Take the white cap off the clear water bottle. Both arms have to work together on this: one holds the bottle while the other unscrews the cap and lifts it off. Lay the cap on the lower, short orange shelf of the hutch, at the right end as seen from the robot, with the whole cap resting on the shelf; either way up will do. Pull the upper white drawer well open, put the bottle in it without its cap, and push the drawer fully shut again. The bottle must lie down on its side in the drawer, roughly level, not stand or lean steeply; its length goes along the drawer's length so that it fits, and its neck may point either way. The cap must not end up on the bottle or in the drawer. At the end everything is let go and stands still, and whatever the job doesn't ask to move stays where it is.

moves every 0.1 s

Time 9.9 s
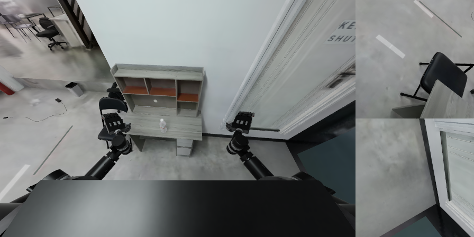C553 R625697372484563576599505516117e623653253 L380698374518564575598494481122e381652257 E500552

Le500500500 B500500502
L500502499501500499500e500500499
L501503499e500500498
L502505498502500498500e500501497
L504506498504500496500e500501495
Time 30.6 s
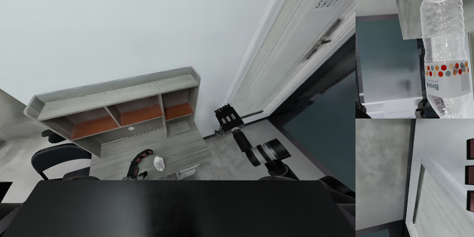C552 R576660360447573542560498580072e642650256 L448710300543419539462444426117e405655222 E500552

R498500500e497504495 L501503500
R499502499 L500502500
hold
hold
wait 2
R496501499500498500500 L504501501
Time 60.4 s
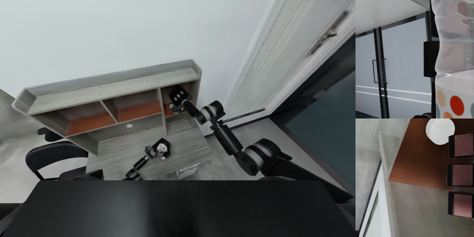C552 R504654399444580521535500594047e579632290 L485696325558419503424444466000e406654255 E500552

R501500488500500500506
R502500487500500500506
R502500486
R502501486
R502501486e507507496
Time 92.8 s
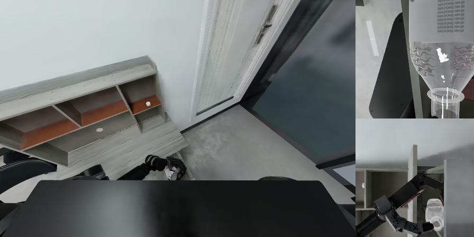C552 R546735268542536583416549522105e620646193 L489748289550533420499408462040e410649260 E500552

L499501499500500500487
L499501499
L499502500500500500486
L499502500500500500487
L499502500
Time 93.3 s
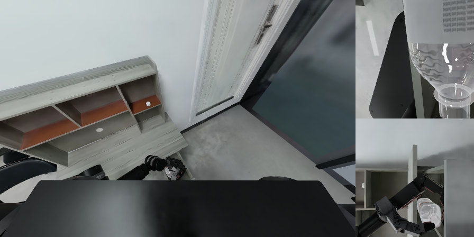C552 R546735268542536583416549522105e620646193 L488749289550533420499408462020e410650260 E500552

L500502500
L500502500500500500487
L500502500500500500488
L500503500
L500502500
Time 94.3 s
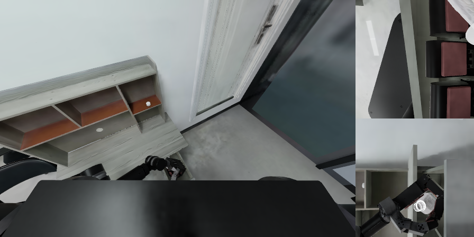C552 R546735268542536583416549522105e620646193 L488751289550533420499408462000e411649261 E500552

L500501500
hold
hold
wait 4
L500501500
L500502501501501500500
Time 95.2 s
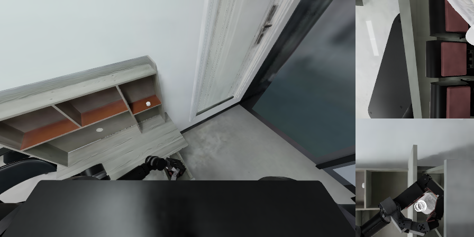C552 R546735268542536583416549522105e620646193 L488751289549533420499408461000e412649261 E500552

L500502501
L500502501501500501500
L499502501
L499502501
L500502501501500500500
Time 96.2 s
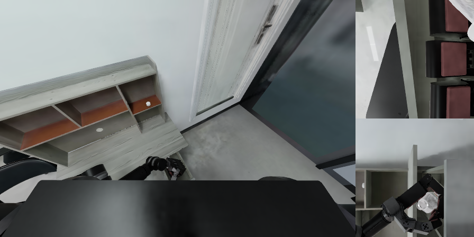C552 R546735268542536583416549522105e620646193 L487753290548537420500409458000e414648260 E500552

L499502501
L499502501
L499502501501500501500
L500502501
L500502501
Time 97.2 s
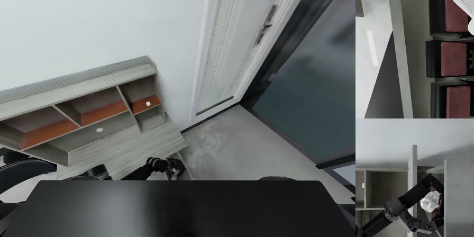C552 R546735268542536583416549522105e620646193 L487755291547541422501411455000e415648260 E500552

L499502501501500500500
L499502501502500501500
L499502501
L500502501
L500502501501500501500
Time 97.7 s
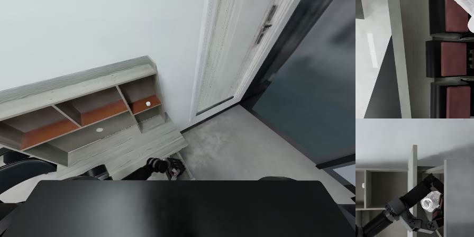C552 R546735268542536583416549522105e620646193 L487756292547543423502412453000e415648260 E500552

L499502501
L499502501501500500500
hold
L500502501501500501500
L500502501502500501500
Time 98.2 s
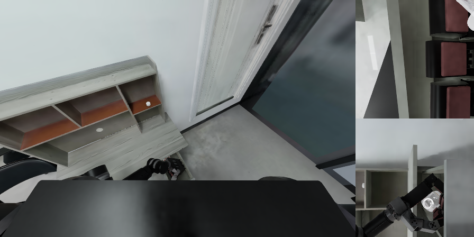C552 R546735268542536583416549522105e620646193 L486757293546545424503413451000e416648259 E500552

L500502501
L498502500501500501500
L499502501502500501500
L500502501
L499502501501500501500
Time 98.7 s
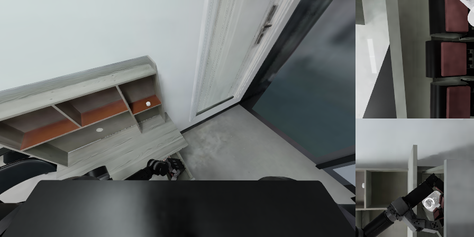C552 R546735268542536583416549522105e620646193 L486758293546548425504414449000e416648258 E500552

L499502501
L500502501502500501500
L500502501
L499502500501501501500
hold
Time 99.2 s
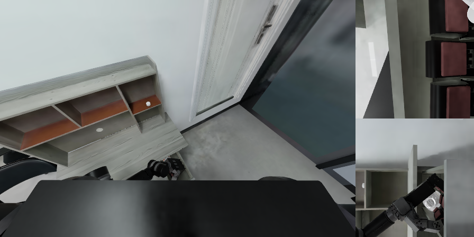C552 R546735268542536583416549522105e620646193 L486759294544550426506416447000e417648257 E500552

L500501501502500501500
L499502502
L499502501502500501500
L499502501e505499495
L500502500501500501500
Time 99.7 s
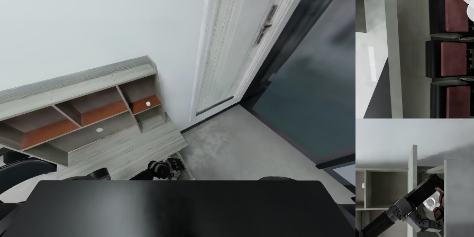C552 R546735268542536583416549521105e620646193 L485760295543554428507418444000e418648256 E500552

L501502500501499501500
hold
hold
hold
hold
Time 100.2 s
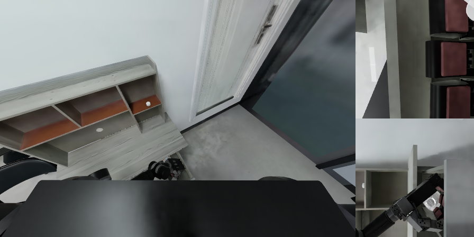C552 R546735268542536583416549521105e620646193 L485760295543555428508418443000e419648255 E500552

R499500501 L500499500500500500514
R498500501 L500499500501500500513
R498499502 L501500500501500501520
R497499503 L501499499501500501512
R497499503 L502498500502500501514
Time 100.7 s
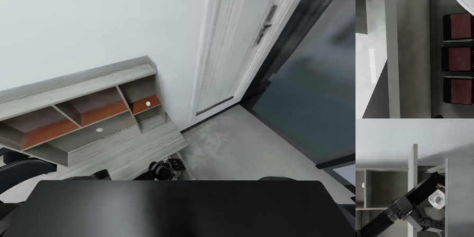C552 R545735269542536583416549521105e619646193 L486760295543556429509420441031e420648254 E500552

R497499503 L501499499501500501509
R496499503500499500500 L502496499501500500511
R496499503 L501494500501500500507
R497499502 L500494499501500501511
R497500502 L500494499501500501508
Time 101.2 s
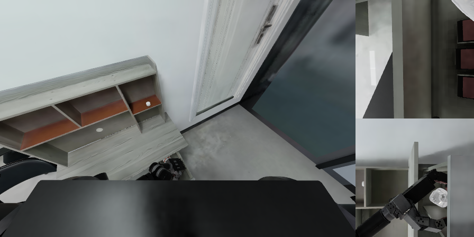C552 R543735270542536583416549521105e618647194 L486758295542558430510421440052e419648251 E500552

R497500503 L500494499500500500510
R497499503 L500493499500500500507e491504498
R497499503 L500492500501500500509
R496499503500499500500 L499493500501501500506
R496499502 L500493499500500500508
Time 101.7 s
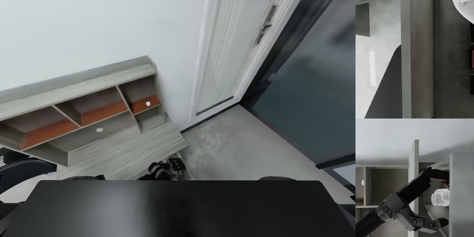C552 R541734271541536584415549520105e617648195 L486753294542558431510421439072e416650249 E500552

R497499502 L500492500500500500506
R497499503 L500491500500500500509
R497500503 L500492500500500500507
R498500502 L500495500e492503503
R498499501 L499495500500500500507e491503504
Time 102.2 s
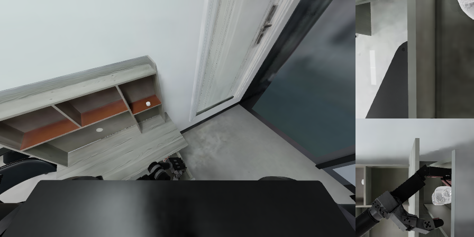C552 R540734272541536584415549520105e616648196 L487749294543558431510421440085e414651248 E500552

R498499501500499500500 L498494501501501501507
R498500501 L500494500
R499500501 L500496500
R499500501 L500496500
R499500502 L500496500
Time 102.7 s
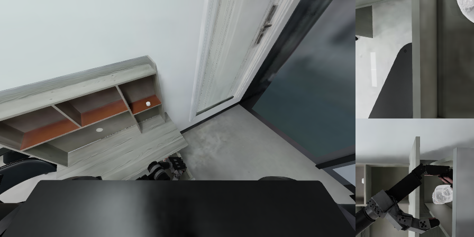C552 R539734273540536584415549519105e616648197 L487747294542559431510421439092e412651247 E500552

R499500502 L500496500
R498500501 L499496500e494502503
L499497500e494502503
L499499501
R500500501 L500498501500500500507
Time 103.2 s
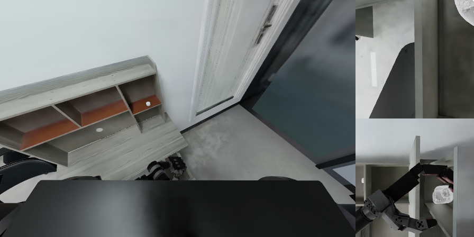C552 R539734273540536584415549519105e616648197 L486745294542559431510421439092e411652248 E500552

R499499501 L500498501500500500507
L500498500
R499500501 L500498500
L500498500
R499500501 L500497500
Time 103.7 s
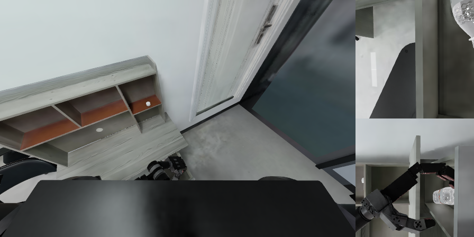C552 R538734274540536584415549519105e615649197 L487744294542559431510421439099e411652248 E500552

L500497500
L500498500501500500500
R499500501 L500499500
L500498500
L500498501
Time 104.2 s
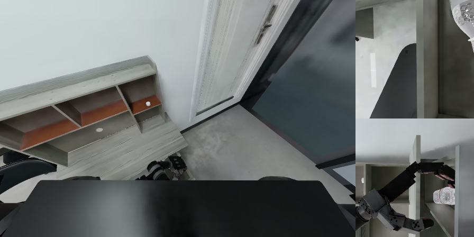C552 R538734274540536584415549519105e615649197 L487742294542559431510422438099e410652247 E500552

R499500500501499500500 L500498500
hold
hold
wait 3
L499493501501499500500
L499486502
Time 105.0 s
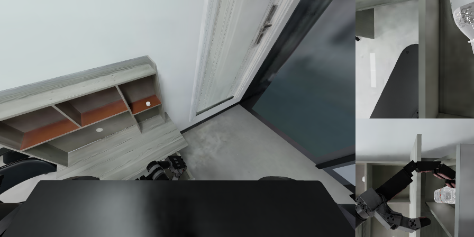C552 R537734274539535585415549519105e615649198 L487740294542560432510422438099e409652246 E500552

L500477503502500499495
L500470505503500499495
L499466506504500497500e482504501
L500463507504500495500e478505504
L499463509504500494500
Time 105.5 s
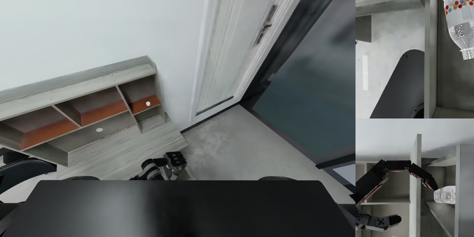C552 R537734274539535585415549519105e615649198 L487722297546561436506426433094e403654245 E500552

L500462509504500493500
L499470507503500495500
L499478505502500496500
L500489502
hold
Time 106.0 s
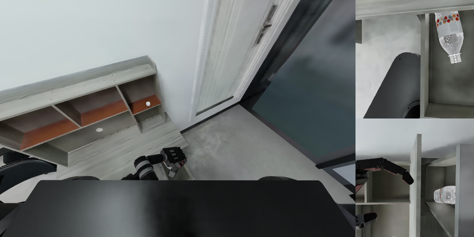C552 R537734274539535585415549519105e615649198 L487710300550560438500428431094e398655245 E500552

hold
hold
R498500505 L497499499
R495500509 L493498498
R493500511 L492498498
R493500512 L492498497
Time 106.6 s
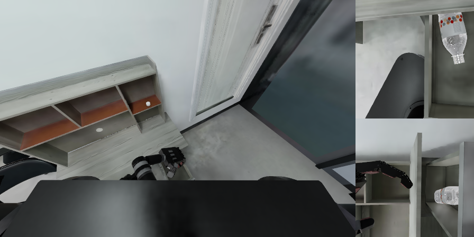C552 R535734278539535585415549519105e613650200 L484710299550560438500428430094e396655244 E500552

R493500513 L493498497
R493500513 L493499498
R494500510e498505513 L494499498
R494500510e498505514 L495499498
R493500512 L496499499e492501504
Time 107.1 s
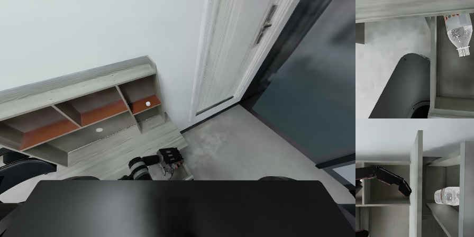C552 R532734283539535585415549519105e611652206 L481709298551560438500428431094e394656243 E500552

R493500513 L495499499e492501504
R493500513 L495499499
R493499513 L495499498
R493500513 L495498498
R492500513 L495498499
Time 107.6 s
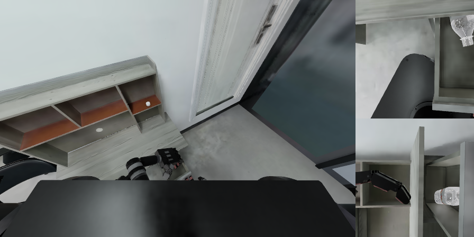C552 R529734290539535585415549519105e608654211 L478708297550560438500428430094e390656243 E500552

R495500507 L498500499
R495499507 L497500499
R494500511e497503514 L496499499
R493500513e496504517 L495499499
R493500513 L496499498
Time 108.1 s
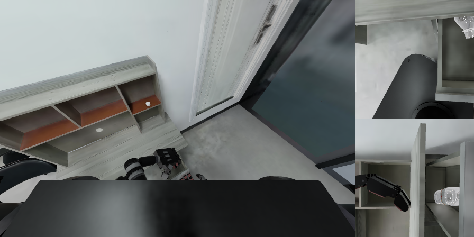C552 R526734295539535585415549519105e605655217 L477707297550560438500428431094e389656243 E500552

R492500513 L496499498
R492499513 L495499499e492500503
R493499512 L495499499e492500504
R495500508 L496499500
R495500509 L497499499
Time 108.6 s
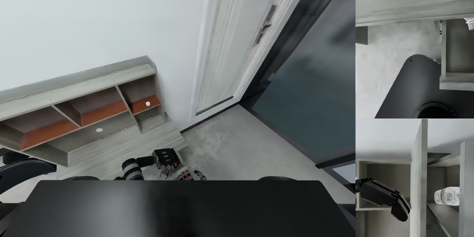C552 R522734301539535585415549519105e602655222 L474707296550560438500428430094e386656243 E500552

R494500511 L496499498
R493500513 L496499498
R492500513 L496499499
R492499513 L495499499
R492499512 L495499498
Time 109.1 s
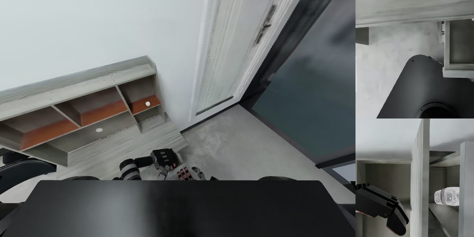C552 R519734307539535585415549519105e598655227 L472706295550560438500428430094e384656243 E500552

R493500512e495501516 L495499498
R495500509e497501513 L497499499
R495499510 L497499499
R493500511 L496499499
R492500512 L495499499
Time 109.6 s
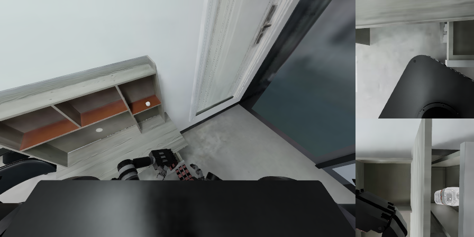C552 R516734312539535585415549519105e595655233 L470705295550560438500428431094e382656242 E500552

R493499512 L495499499
R493499513 L496499498
R492500513 L496498498
R492500513 L495498498
R495499508 L497499499
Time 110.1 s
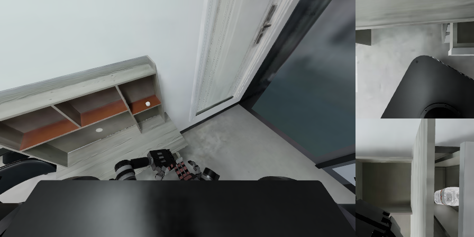C552 R512734319539535585415549519105e591655238 L468704294550560438500428430094e380656241 E500552

R495499508 L497500499
R493500511 L496499499
R492500513 L495499499
R493500513 L495499499
R493499513 L496499498
